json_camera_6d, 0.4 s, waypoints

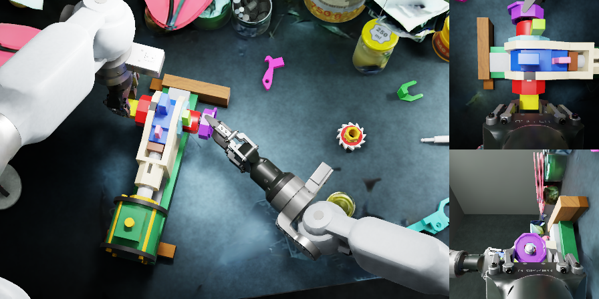R -28 -50 1237, -72 -66 21, 1 30 95, 55. L -181 -81 1236, 2 33 94, -23 92 -32, 33. Camera 1278, 0 -31 -95
{"right": {"position": [-0.028, -0.050, 1.237], "rotation": [0.693, -0.689, 0.213, 0.006, 0.302, 0.953], "gripper": 0.055}, "left": {"position": [-0.181, -0.081, 1.236], "rotation": [0.973, 0.213, -0.092, -0.231, 0.920, -0.315], "gripper": 0.033}}

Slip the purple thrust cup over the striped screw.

{"right": {"position": [-0.041, -0.052, 1.234], "rotation": [0.686, -0.693, 0.222, -0.005, 0.301, 0.954], "gripper": 0.013}, "left": {"position": [-0.181, -0.081, 1.236], "rotation": [0.973, 0.213, -0.088, -0.230, 0.916, -0.328], "gripper": 0.000}}
